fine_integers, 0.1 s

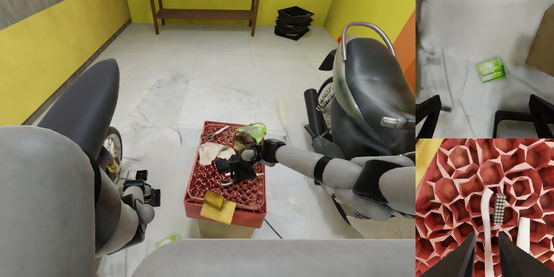R 501 -42 651, -7 30 -95, 96 27 2, 23. L 476 319 526, 34 4 -94, 10 -99 -1, 89. Base. Camera 65 58 1333, 69 0 -72, 0 -100 0
50094,-4231,65126,-17386,-23023,-2988,2338,47559,31907,52606,-30677,-1557,-5364,8903,0,0,0

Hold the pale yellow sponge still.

49971,-3972,68300,-17684,-22834,-3887,2422,47568,31909,52626,-30668,-1555,-5372,8902,-2,9,-4
